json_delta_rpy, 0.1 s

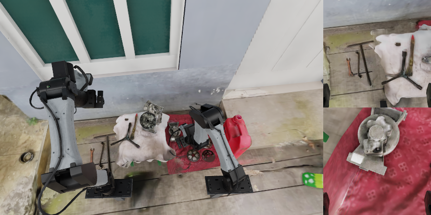R 329 -119 -189, 50 24 -83, 44 -90 0, 98. L 281 320 308, 47 -2 -88, -2 -100 2, 98. Camera -154 36 900, 56 -1 -83, -3 -100 -1

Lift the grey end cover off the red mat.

{"right": {"position": {"x": 0.3, "y": 0.5, "z": -2.0}}}
